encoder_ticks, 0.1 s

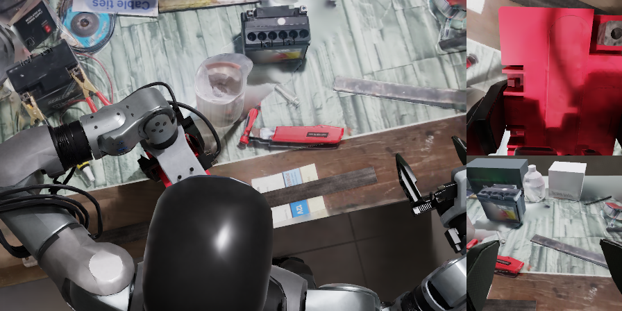R joints -9 -21 -59 -34 7 53 80, 240 -271 194, 87 40 -27, 40 -91 -6, 82. L joints -78 67 -72 -22 -7 8 -80, 202 95 90, -22 -17 -96, -62 79 0, 69. Camera 25 -14 1002, 22 2 -98, 11 -99 0
1950,1812,1382,1656,2128,2654,2956,82,1163,2811,1234,1803,1973,2136,1143,69

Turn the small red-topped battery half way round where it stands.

1950,1812,1382,1656,2128,2654,2956,82,1154,2782,1222,1869,1998,1978,1103,28
